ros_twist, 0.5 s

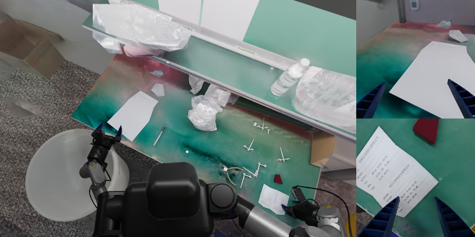R -58 -619 43, 20 4 -98, 20 -98 0, 58. L 434 321 75, 92 -26 -28, -26 -97 3, 102. Camera 57 -42 1172, 34 -2 -94, -7 -100 0

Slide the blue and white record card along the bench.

right_twist: {linear: {x: 0.037, y: -0.003, z: -0.008}, angular: {x: 0.00, y: -0.01, z: -0.43}}
right_gripper: {position: 0.058}
left_twist: {linear: {x: 0.000, y: 0.000, z: 0.000}, angular: {x: 0.00, y: 0.00, z: 0.00}}
left_gripper: {position: 0.102}
